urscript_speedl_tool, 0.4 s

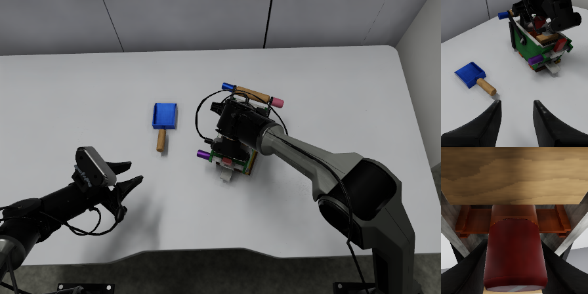R 55 760 411, 16 87 46, -94 0 34, 43. L -192 703 246, 64 53 56, 66 0 -75, 34. Camera 853, -1 92 40, 100 1 0

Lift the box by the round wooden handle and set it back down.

speedl(in_tool([0.000, 0.002, -0.065, 0.01, 0.00, 0.00]), a=5) # right
rq_move(143) # right
speedl(in_tool([0.000, 0.000, 0.000, 0.00, 0.00, 0.00]), a=5) # left
rq_move(168) # left
